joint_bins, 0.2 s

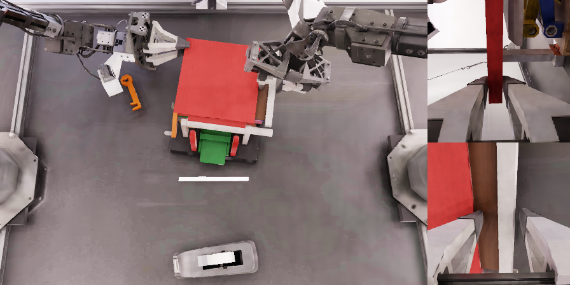R joints -28 3 22 7 53 67, 159 -113 123, 2 24 -97, -15 -96 -24, 32. L joints 56 32 32 -113 78 -115, 257 61 106, -13 -99 0, 0 0 -100, 12. Camera -161 14 798, 30 -2 -96, -1 -100 1

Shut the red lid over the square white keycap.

123 116 148 148 97 107 136 128 128 128 128 128 128 0
